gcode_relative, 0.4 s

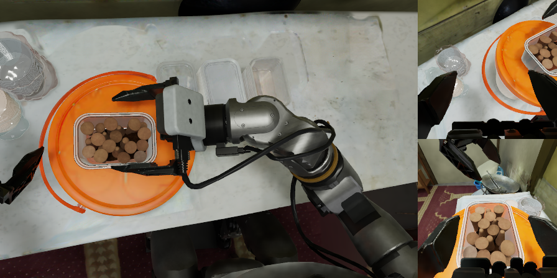R 239 214 272, 0 94 -35, 100 0 -1, 82. L 232 346 279, 69 -38 -62, -47 -88 2, 82. Camera 153 199 704, 17 -21 -96, -4 -98 21

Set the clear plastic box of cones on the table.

T1 G91 G1 X-2.5 Y1.7 Z-5.1 A-0.1 B-0.1 C0.3 S81.8
